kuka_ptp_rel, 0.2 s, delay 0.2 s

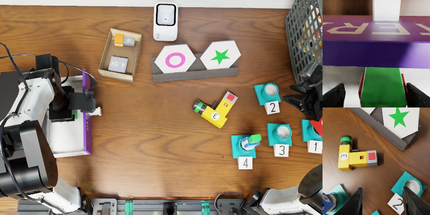R joints -39 96 82 -78 -48 -90, 306 -333 219, 45 59 -67, 79 -62 -1, 37. L joints 12 102 64 -51 -1 96, 306 321 58, 3 3 -100, -99 -10 -3, 57. Camera 26 34 900, 33 -2 -94, 0 -100 2

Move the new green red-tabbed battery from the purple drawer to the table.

R: GRIP(37.2)
L: PTP_REL {A1 0.15, A2 0.03, A3 -0.21, A4 0.12, A5 0.08, A6 0.16}
L: GRIP(58.4)
